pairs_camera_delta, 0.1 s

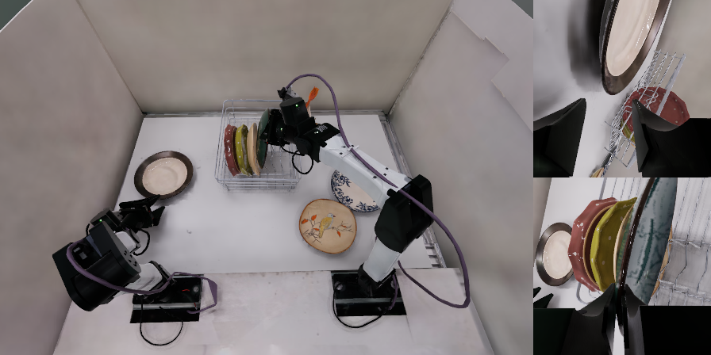R -7 -133 789, -51 -32 80, 84 2 54, 7. L -385 90 874, 2 -49 87, -8 -87 -48, 47. Camera 852, 0 -52 -86

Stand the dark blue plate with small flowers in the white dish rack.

R: position x=+8 y=+10 z=+20 rotation rx=+0.0 ry=+3.3 rz=-1.3 grip=-7
